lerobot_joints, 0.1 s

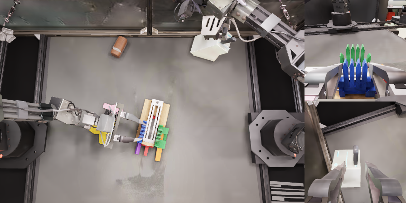R joints -46 29 -26 -16 112 -26, 326 -244 191, -14 -48 -87, -95 32 -3, 34. L joints 14 21 54 32 -65 -7, 20 27 90, -23 -95 -21, -97 23 0, 44. Camera -3 0 769, 18 -2 -98, 0 -100 2
{"right_j1.pos": -45.7, "right_j2.pos": 29.4, "right_j3.pos": -25.5, "right_j4.pos": -16.0, "right_j5.pos": 111.9, "right_j6.pos": -25.9, "right_grip.pos": 51, "left_j1.pos": 14.2, "left_j2.pos": 20.6, "left_j3.pos": 53.8, "left_j4.pos": 31.9, "left_j5.pos": -64.6, "left_j6.pos": -7.2, "left_grip.pos": 66}

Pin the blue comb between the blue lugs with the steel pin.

{"right_j1.pos": -45.7, "right_j2.pos": 29.4, "right_j3.pos": -25.5, "right_j4.pos": -16.0, "right_j5.pos": 111.9, "right_j6.pos": -25.9, "right_grip.pos": 51, "left_j1.pos": 14.2, "left_j2.pos": 20.6, "left_j3.pos": 53.8, "left_j4.pos": 31.9, "left_j5.pos": -64.6, "left_j6.pos": -7.2, "left_grip.pos": 95}
